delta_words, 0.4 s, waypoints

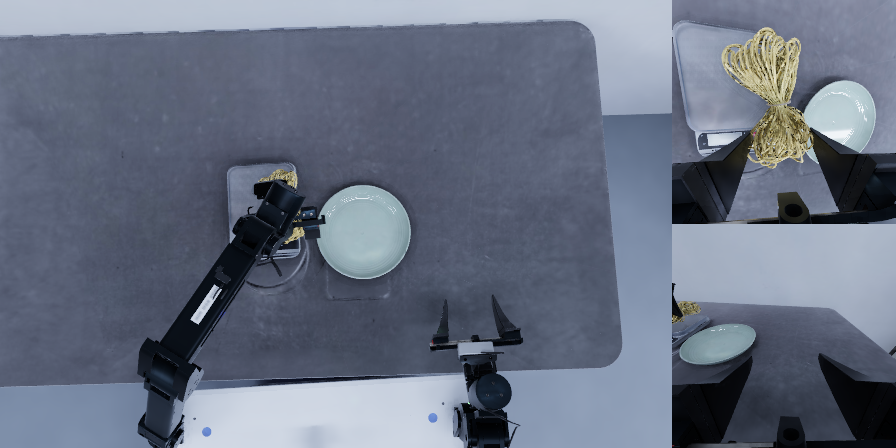R 259 1226 15, -7 25 97, 100 -4 8, 88. L -94 1247 174, 15 96 22, 98 -18 9, 72. Camera 1341, 0 99 14, 100 0 0

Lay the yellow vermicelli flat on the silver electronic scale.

R right 0 L left 42 down 6 away 19 tipaway 1 cw 1 close 7
